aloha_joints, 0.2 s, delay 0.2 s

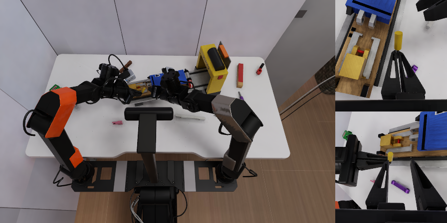R joints 49 102 -67 -3 -3 42, 313 9 156, 57 60 -56, 27 -78 -56, 32. L joints -28 99 -59 4 -31 17, 313 70 116, 26 -74 -62, -87 -47 19, 3. Camera -178 -37 896, 46 -2 -89, -1 -100 2
[-0.490, 1.736, -1.033, 0.063, -0.546, 0.299, 0.03, 0.851, 1.775, -1.162, -0.051, -0.049, 0.738, 0.33]

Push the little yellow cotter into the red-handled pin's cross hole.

[-0.505, 1.753, -1.035, -0.004, -0.571, 0.285, 0.00, 0.850, 1.778, -1.159, -0.058, -0.045, 0.737, 0.33]
